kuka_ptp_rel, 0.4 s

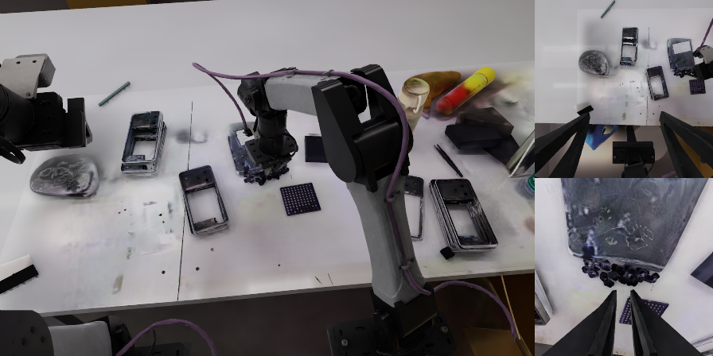R joints 23 127 96 -57 0 4, 394 -64 41, 2 1 -100, 32 -95 0, 17. L joints 13 74 91 -80 6 11, 270 273 320, 47 0 -88, 1 -100 0, 90. Camera -120 1 702, 59 -7 -80, -12 -99 0

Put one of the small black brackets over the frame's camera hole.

R: PTP_REL {A1 -0.83, A2 0.60, A3 -1.26, A4 1.92, A5 -0.01, A6 -0.82}
R: GRIP(17.2)
